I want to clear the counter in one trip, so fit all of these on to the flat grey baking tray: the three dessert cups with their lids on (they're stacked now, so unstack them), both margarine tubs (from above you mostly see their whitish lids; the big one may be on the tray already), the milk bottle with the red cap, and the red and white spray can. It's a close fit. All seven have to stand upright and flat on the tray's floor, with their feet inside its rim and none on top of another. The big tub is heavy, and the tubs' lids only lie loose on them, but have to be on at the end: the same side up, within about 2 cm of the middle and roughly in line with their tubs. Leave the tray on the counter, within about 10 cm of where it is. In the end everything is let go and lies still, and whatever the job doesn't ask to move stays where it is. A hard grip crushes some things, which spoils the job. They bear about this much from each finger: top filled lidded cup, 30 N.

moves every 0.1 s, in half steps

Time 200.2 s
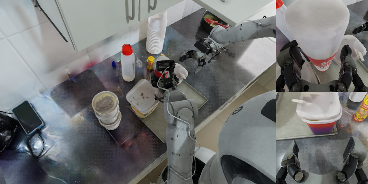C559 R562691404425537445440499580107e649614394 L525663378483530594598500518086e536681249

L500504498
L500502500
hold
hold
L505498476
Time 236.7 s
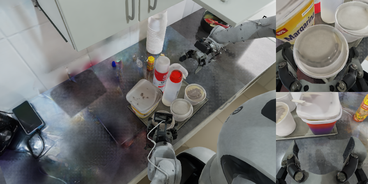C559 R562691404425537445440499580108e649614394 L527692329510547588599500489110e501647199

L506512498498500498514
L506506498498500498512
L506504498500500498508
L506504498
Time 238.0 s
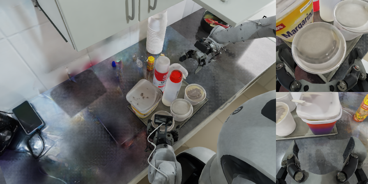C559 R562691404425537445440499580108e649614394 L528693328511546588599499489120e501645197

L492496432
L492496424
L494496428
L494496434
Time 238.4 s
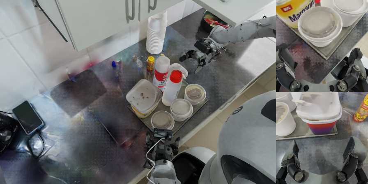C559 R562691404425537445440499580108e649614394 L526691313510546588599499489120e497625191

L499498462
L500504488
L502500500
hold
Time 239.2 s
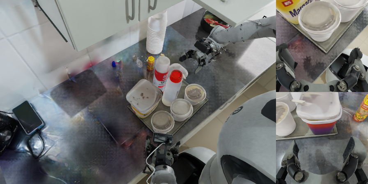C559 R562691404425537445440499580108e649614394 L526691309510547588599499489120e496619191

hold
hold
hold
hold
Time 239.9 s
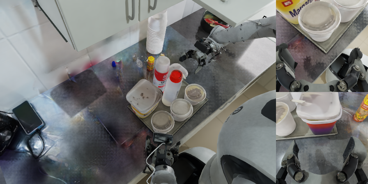C559 R562691404425537445440499580108e649614394 L526691309510547588599499489120e496619191

done
